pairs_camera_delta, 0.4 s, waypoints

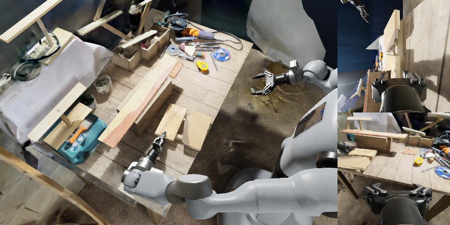R 429 -138 1285, -79 15 60, 24 -82 52, 102. L -20 116 1228, 40 -57 72, -12 75 65, 38. Camera 1130, -1 -54 -84

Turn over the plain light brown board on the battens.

L: position x=+5 y=-13 z=+0 rotation rx=+0.4 ry=+0.2 rz=+0.1 grip=+1
